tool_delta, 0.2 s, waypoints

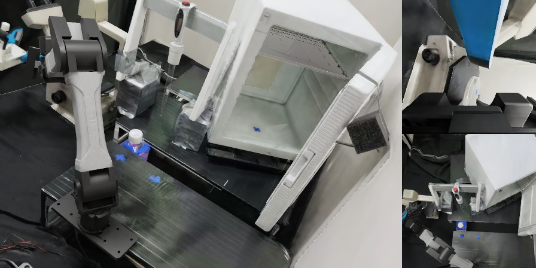R -213 636 1011, 9 44 89, 2 -90 44, 33. Camera 685, 17 60 78, 96 -27 0

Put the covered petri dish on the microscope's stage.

R498501490504500500501
